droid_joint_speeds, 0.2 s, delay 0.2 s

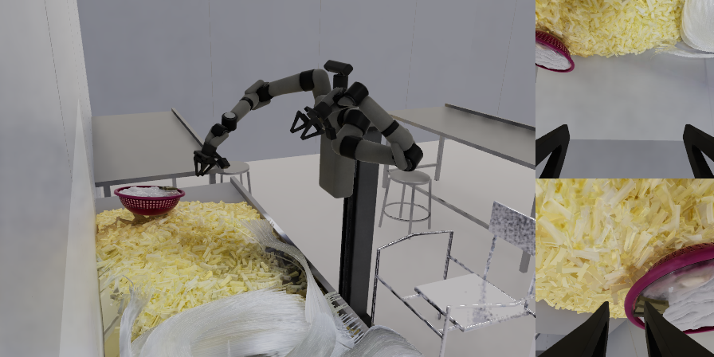R joints -69 36 -72 -91 -28 15 -64, 554 -105 289, 36 -8 -93, 75 62 24, 27. L joints 48 78 126 -135 20 -67 -82, 274 252 522, 77 0 -64, -1 100 -1, 89. Camera 899 1707 932, -31 -89 -34, -94 33 0

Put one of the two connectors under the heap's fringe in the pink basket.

[-0.02, -0.06, -0.56, -0.66, -0.46, 0.46, -0.10, 0.69, 0.00, 0.00, 0.00, 0.00, 0.00, 0.00, 0.00, 0.01]
